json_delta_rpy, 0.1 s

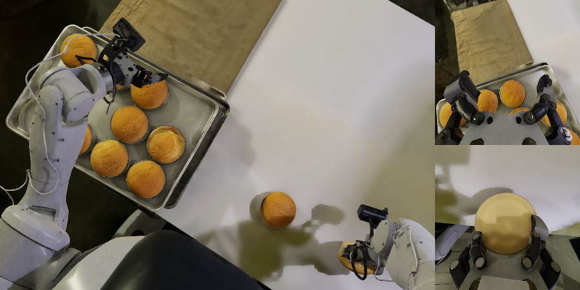R 303 -392 29, -25 -7 -97, 25 -97 0, 88. L 453 347 203, 79 -22 -57, -27 -96 0, 120. Camera 227 11 1155, 13 8 -99, 52 -85 0

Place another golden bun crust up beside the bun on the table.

{"right": {"position": {"x": 0.7, "y": -0.6, "z": 0.4}, "rotation": {"roll": -1.4, "pitch": 3.4, "yaw": 0.0}, "grip": 0.71}}
